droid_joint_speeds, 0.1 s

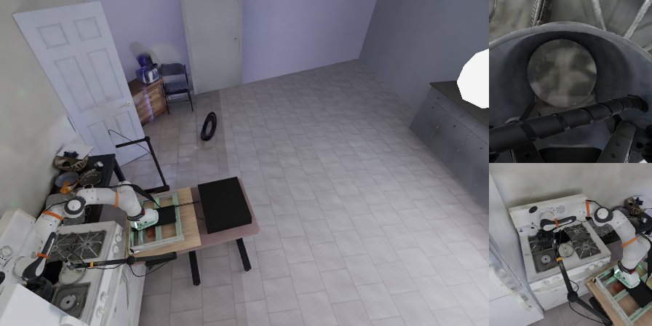R joints 9 64 61 -63 -61 94 -41, 580 459 77, 6 -18 -98, 97 25 1, 82. Camera -526 1364 1767, -19 -69 -70, -96 26 0

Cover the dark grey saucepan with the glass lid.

[-0.86, -0.12, 0.70, -0.66, 0.42, 0.56, -0.14, 0.10]
